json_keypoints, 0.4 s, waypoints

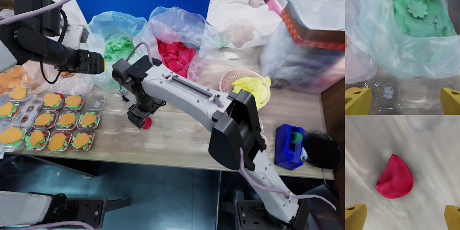R 320 91 58, 6 9 -99, 81 -59 0, 75. L 426 274 202, 57 -3 -82, -5 -100 0, 67. Camera 53 -3 569, 46 0 -89, 1 -100 1
{"right": {"points": [312.8, 80.1, 177.8, 282.0, 118.8, 58.6, 358.4, 62.9, 58.3]}, "left": {"points": [356.9, 277.6, 300.5, 423.5, 230.7, 202.3, 428.1, 317.2, 202.3]}}

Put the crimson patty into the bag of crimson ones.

{"right": {"points": [307.8, 89.1, 180.5, 279.3, 131.2, 61.9, 355.3, 74.7, 61.5]}, "left": {"points": [356.9, 277.6, 300.4, 423.6, 230.4, 202.3, 428.3, 317.5, 202.3]}}
